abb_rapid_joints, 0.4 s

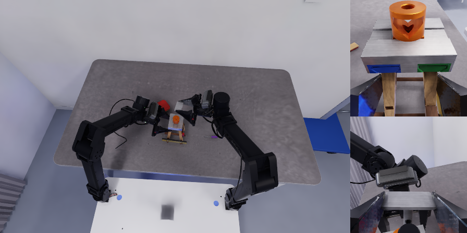R joints 17 90 62 18 -62 -2, 352 -38 271, 18 98 -9, 97 -19 -15, 56. L joints -21 109 70 -16 61 53, 335 5 125, -8 -92 -39, -100 9 -1, 61. Camera -108 -41 973, 50 3 -86, 5 -100 0
T_ROB_R: MoveAbsJ [16.7,90.2,61.7,17.7,-62.3,-1.8], vmax, fine, tool0;
T_ROB_R: g_MoveTo 55.7;
T_ROB_L: MoveAbsJ [-20.7,109.2,70.3,-16.0,60.8,52.5], vmax, fine, tool0;
T_ROB_L: g_MoveTo 61.2;

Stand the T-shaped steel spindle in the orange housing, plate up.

T_ROB_R: MoveAbsJ [17.6,91.5,57.4,31.6,-67.7,-2.2], vmax, fine, tool0;
T_ROB_R: g_MoveTo 14.7;
T_ROB_L: MoveAbsJ [-20.8,109.3,70.3,-16.8,59.7,52.7], vmax, fine, tool0;
T_ROB_L: g_MoveTo 20.5;
